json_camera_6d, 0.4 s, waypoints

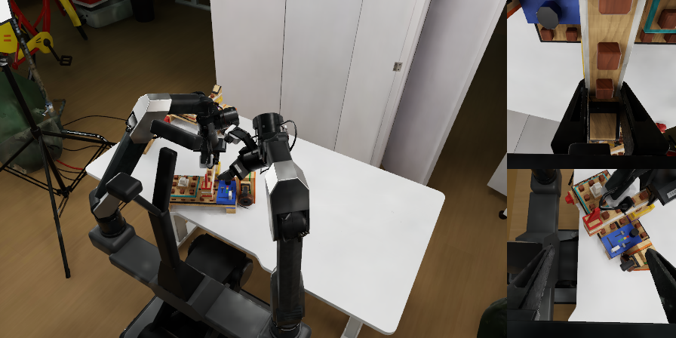R -62 -8 1118, -64 19 74, 53 -58 61, 93. L -140 -36 1347, 2 60 80, -100 -2 5, 31. Camera 1042, 0 -72 -69
{"right": {"position": [-0.062, -0.008, 1.118], "rotation": [-0.551, -0.789, -0.272, 0.532, -0.584, 0.613], "gripper": 0.093}, "left": {"position": [-0.140, -0.036, 1.347], "rotation": [-0.044, 0.799, -0.599, -0.999, -0.021, 0.045], "gripper": 0.031}}

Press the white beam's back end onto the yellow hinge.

{"right": {"position": [-0.061, -0.008, 1.118], "rotation": [-0.552, -0.788, -0.272, 0.532, -0.584, 0.613], "gripper": 0.094}, "left": {"position": [-0.137, -0.031, 1.350], "rotation": [-0.042, 0.800, -0.599, -0.999, -0.022, 0.041], "gripper": 0.000}}
